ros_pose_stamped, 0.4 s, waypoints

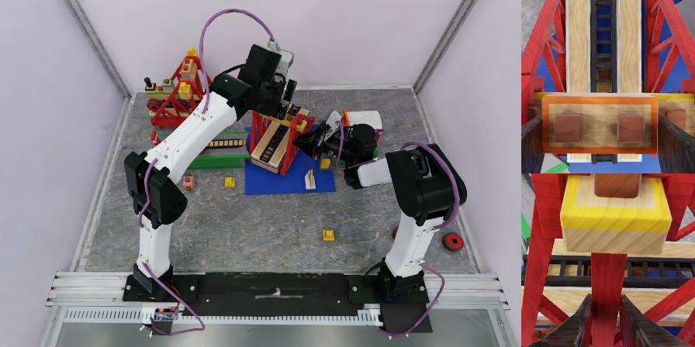R 410 -79 132, 46 89 0, 89 -46 0, 16. L 446 -8 240, 66 -36 -66, -47 -88 1, 63. Camera -110 4 850, 49 3 -87, 1 -100 -3
right_pose: {position: {x: 0.4101, y: -0.0787, z: 0.1322}, orientation: {x: -0.603, y: -0.369, z: -0.604, w: 0.367}}
right_gripper: {position: 0.0159}
left_pose: {position: {x: 0.4462, y: -0.0083, z: 0.2404}, orientation: {x: 0.885, y: -0.218, z: 0.399, w: 0.104}}
left_gripper: {position: 0.0632}

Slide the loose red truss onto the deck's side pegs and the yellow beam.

right_pose: {position: {x: 0.4144, y: -0.0783, z: 0.1332}, orientation: {x: -0.606, y: -0.366, z: -0.602, w: 0.369}}
right_gripper: {position: 0.0002}
left_pose: {position: {x: 0.4463, y: -0.0082, z: 0.2403}, orientation: {x: 0.885, y: -0.218, z: 0.399, w: 0.104}}
left_gripper: {position: 0.0499}
